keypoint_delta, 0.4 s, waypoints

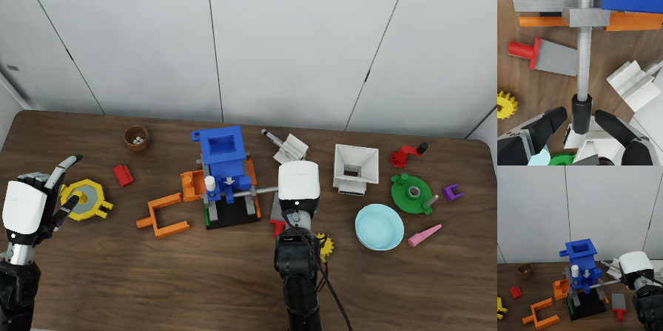R 97 866 367, 19 94 30, -18 -26 95, 27, tips -3 133 180, -6 178 177, -16 123 108, -30 128 112, -51 130 118. L -348 758 332, 52 59 62, 30 -80 52, 92, tips 55 104 169, 52 218 160, 39 129 100, 54 131 101, 76 130 103. Camera 1005, 0 90 44, 100 0 0

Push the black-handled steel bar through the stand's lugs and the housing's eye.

R497456498503501496500496509t500501500i500499500m500500500 L500500500501496502499504498t500500500i500500500
